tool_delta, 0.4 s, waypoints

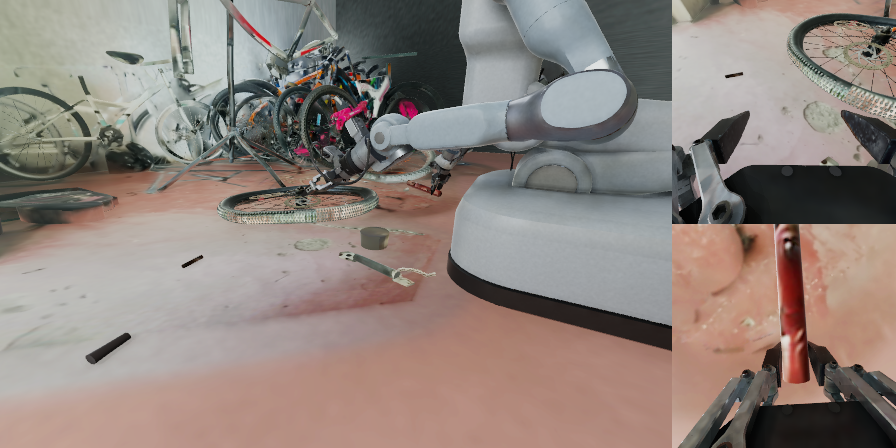R 484 386 1516, -10 90 42, 90 -10 43, 30. L -63 226 888, -65 58 49, 61 1 79, 101. Camera 457, 0 34 94, 100 0 0

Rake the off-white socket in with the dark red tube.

R588575555491496504470
